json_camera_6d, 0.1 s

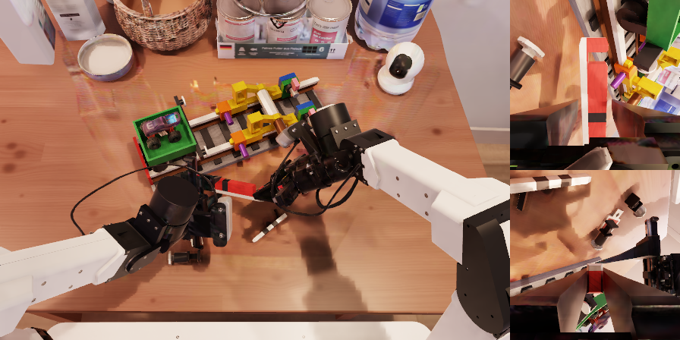R 10 43 750, -79 33 52, -42 33 -85, 14. L -72 32 772, 42 -35 84, 0 -92 -39, 34. Camera 784, 3 -44 -90
{"right": {"position": [0.010, 0.043, 0.750], "rotation": [0.455, 0.882, 0.124, -0.415, 0.333, -0.847], "gripper": 0.014}, "left": {"position": [-0.072, 0.032, 0.772], "rotation": [-0.908, -0.165, 0.386, 0.002, -0.922, -0.388], "gripper": 0.034}}

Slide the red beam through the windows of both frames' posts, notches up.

{"right": {"position": [0.010, 0.043, 0.750], "rotation": [0.455, 0.882, 0.124, -0.415, 0.333, -0.847], "gripper": 0.002}, "left": {"position": [-0.077, 0.037, 0.762], "rotation": [-0.908, -0.169, 0.383, 0.008, -0.922, -0.386], "gripper": 0.034}}
